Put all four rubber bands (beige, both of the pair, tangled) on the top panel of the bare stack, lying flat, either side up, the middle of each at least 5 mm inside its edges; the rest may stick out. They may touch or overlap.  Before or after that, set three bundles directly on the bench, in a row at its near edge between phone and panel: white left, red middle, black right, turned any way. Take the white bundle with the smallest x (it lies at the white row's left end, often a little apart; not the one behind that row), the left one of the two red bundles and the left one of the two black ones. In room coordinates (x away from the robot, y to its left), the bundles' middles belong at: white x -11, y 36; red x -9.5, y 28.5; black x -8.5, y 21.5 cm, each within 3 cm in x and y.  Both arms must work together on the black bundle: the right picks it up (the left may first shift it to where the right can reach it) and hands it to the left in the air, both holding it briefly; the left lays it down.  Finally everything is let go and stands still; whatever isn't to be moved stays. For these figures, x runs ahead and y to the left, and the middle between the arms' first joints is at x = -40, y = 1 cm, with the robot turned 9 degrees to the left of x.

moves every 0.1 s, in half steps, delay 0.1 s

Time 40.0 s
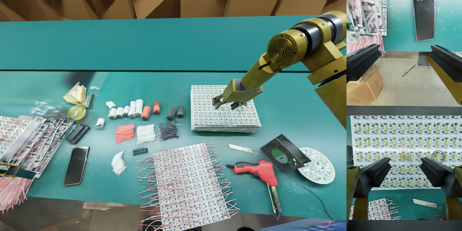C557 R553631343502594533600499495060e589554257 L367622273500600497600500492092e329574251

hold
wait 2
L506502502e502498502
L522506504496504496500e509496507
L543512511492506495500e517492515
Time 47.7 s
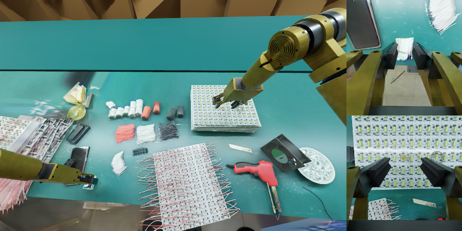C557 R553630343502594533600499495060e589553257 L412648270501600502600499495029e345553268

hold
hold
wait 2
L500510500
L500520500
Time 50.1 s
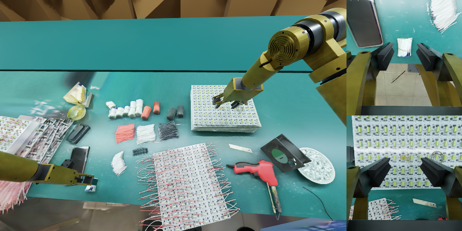C557 R553630343502594533600499495060e589553257 L411646269500600501600500496049e345556267

L502472500500500500507
L502478502
L502490502
Le500510498
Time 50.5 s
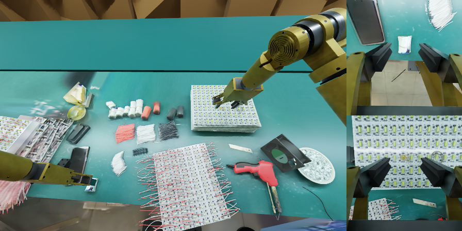C557 R553630343502594533600499495060e589553257 L411642269500600501600500496056e345555267

Le502512496
L502502496
hold
hold
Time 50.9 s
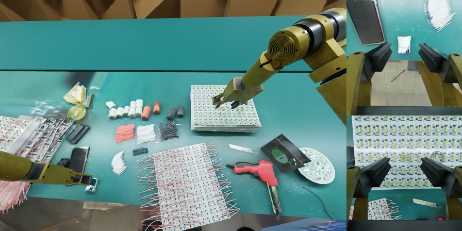C557 R553630343502594533600499495060e589554257 L411642269500600501600500496056e346556267

hold
R490504501504500500500e498512496
R460514501512500497500e481532489
R420524498520498495500e457554481
R379522492526496498500e438570468
R350510482530496506500e431578457
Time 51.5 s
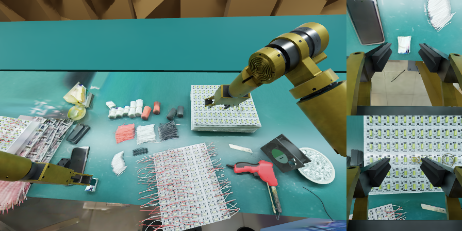C557 R542632345505590544600497495060e584561254 L411642269500600501600500496056e346556267

R340494471533498514500e432580449
R347480462529500520500e440570446
R375474462521500521500e451554453
R422480473513498515500e470534468
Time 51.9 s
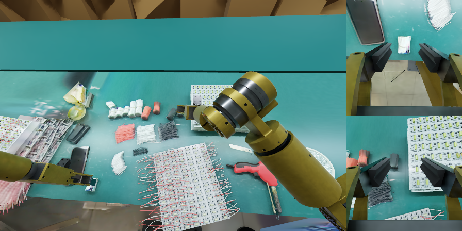C557 R513628341497577564599509494060e571574245 L411642269500600501600500496056e346556267

R469494486504498506500e489516485
R494504494
hold
hold
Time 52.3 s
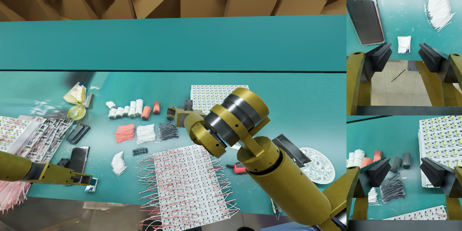C557 R506626338493574567599514496060e568578242 L411642269500600501600500496056e346556267

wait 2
R486522503504504502500e491510489
R446566502514506505500e470526466
R407596484521500507500e454536449
R410584468516494503500e461530455
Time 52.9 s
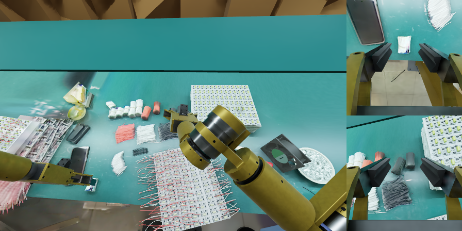C557 R499634340493568573598517493060e564581238 L411642269500600501600500496056e346556267

R454542475506496500500e478512477
R487510491
hold
hold
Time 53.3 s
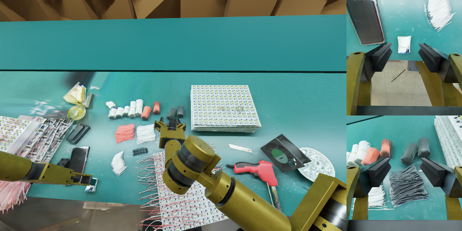C557 R491642336491565576598518496060e560584233 L411642269500600501600500496056e346556267

hold
R498500506e500498500
R499504520e492492503
R500512536502502502500e482484503
R499520546e472476504
R495526542e464468504
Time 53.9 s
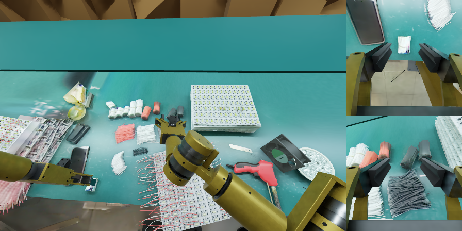C557 R491644342491564577598519496060e558582234 L411642269500600501600500496056e346556267

R492530531e462466505
R487532519e466468502
R486528507498498498500e472472502
R488516499e484484501
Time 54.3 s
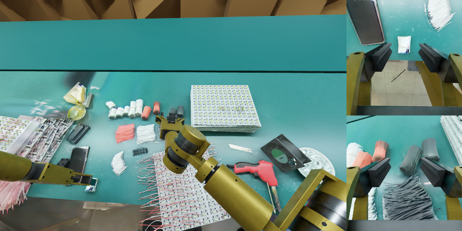C557 R490651348492564576598518495060e551576234 L411642269500600501600500496056e346556267

R494504500e496494500
hold
hold
hold
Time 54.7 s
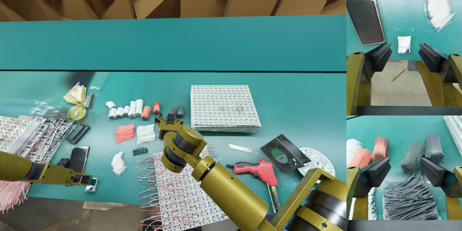C557 R489652348491564576598518496060e549574234 L411642269500600501600500496056e346556267

hold
R500500500500500500460
R500500500500500500460
R500500500500500500461
R500500500500500500480
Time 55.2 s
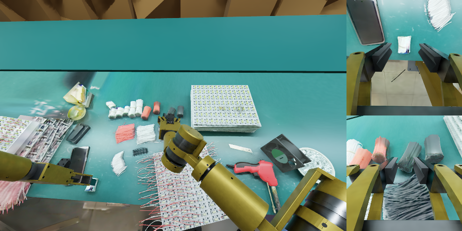C557 R489652348491564576598518496028e549574234 L411642269500600501600500496056e346556267

R500500500500500500487
R500500500500500500493
R500502500500500500494
R500502500500500500494
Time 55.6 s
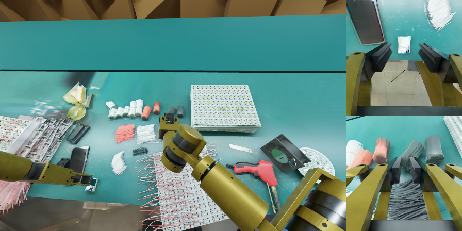C557 R488652348491564576598518496017e549574234 L411642269500600501600500496056e346556267

R502496500500500500504
R500490500
R500480500
R500474500
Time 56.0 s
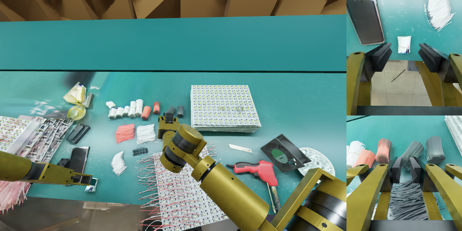C557 R488650348491564576598518496017e549574234 L411642269500600501600500496056e346556267

R500470502
R500478502
R500490502
hold
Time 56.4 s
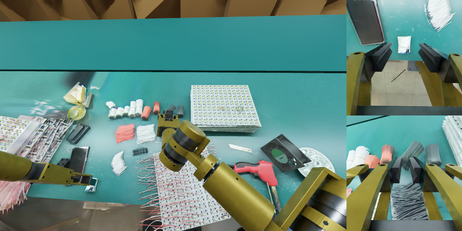C557 R487645348491564576598519496016e551575235 L411642269500600501600500496056e346556267

hold
hold
R494494500500498500500e506502502
R476476496504492502500e514508503
R451454483510484505500e528516504
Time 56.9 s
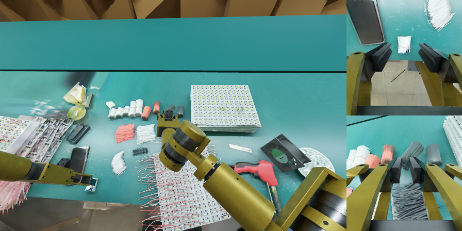C557 R486644347489564576598519498016e552576235 L411642269500600501600500496056e346556267

R427444461512476505500e538522505
R411450428510468503500e543522507
R398464387508458501500e549522507
R401488346504452498500e555522506
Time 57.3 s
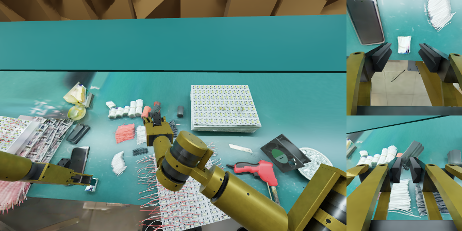C557 R469633335471558577596522519016e559579236 L411642269500600501600500496056e346556267

R417516315498452496500e553520506
R442536301495452492500e551516507
R469546310493456490500e546512505
R489544344493466490500e534510504
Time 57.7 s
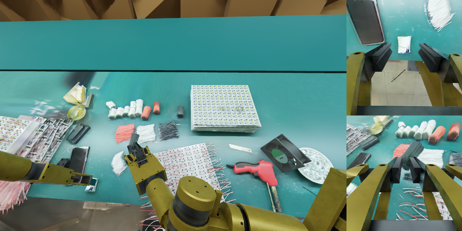C557 R453636296449560561584520551016e569583238 L411642269500600501600500496056e346556267

R499528404496480494500e520506503
R502512464498492498500e510502501
R502502494
hold
